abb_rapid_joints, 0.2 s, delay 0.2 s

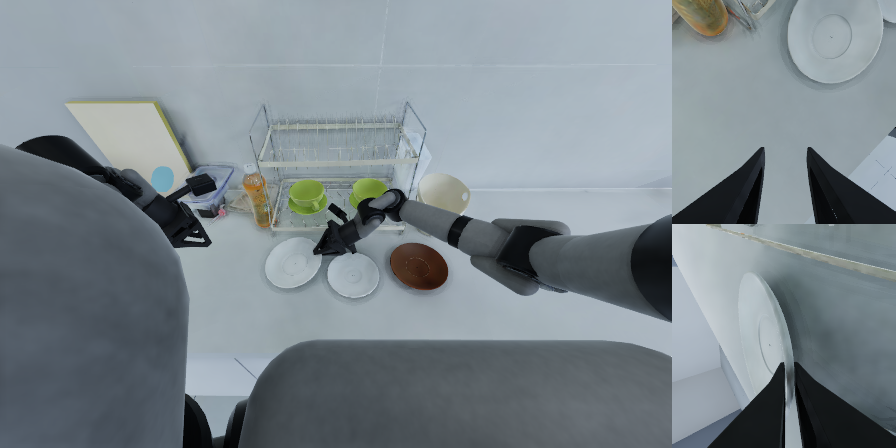R joints -36 13 -50 -70 95 57 -1, 462 114 42, -11 80 -59, 21 -56 -80, 7. L joints -65 92 -73 -110 45 31 -44, 400 355 171, 21 -31 -93, -74 -67 7, 34. Torso joints 689. Base. Camera 63 61 563, 70 1 -72, 0 -100 0
T_ROB_R: MoveAbsJ [-36.4,12.8,-50.5,-69.7,94.9,56.6,-0.5], vmax, fine, tool0;
T_ROB_R: g_MoveTo 7.0;
T_ROB_L: MoveAbsJ [-65.2,92.0,-72.6,-110.4,45.3,30.5,-43.7], vmax, fine, tool0;
T_ROB_L: g_MoveTo 33.6;
Set_torso [688.7];
Set_base [0.0,0.0,0.0];

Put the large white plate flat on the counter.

T_ROB_R: MoveAbsJ [-36.3,12.0,-50.5,-68.6,93.2,56.4,-2.0], vmax, fine, tool0;
T_ROB_R: g_MoveTo 0.0;
T_ROB_L: g_MoveTo 34.6;
